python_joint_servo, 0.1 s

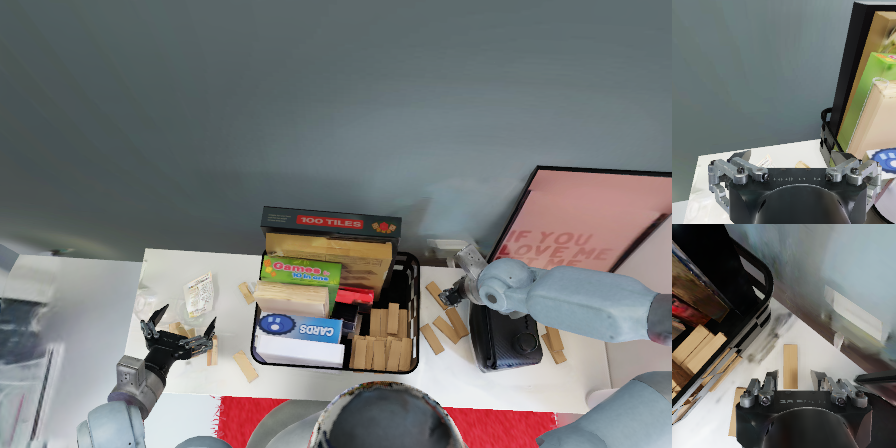R joints 40 34 -110 113 100 -29 21, 390 -222 77, 20 16 -97, 60 -80 0, 44. L joints 107 -79 -73 -135 -17 33 41, 305 339 221, 80 -21 -56, -24 -97 1, 104. Camera 73 39 1284, 37 1 -93, 1 -100 0
right.servo_j([0.704, 0.595, -1.919, 1.964, 1.754, -0.514, 0.358])
right.gripper.move(0.044)
left.servo_j([1.869, -1.383, -1.275, -2.348, -0.292, 0.574, 0.720])
left.gripper.move(0.104)

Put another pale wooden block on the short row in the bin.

right.servo_j([0.679, 0.620, -1.918, 1.941, 1.757, -0.491, 0.358])
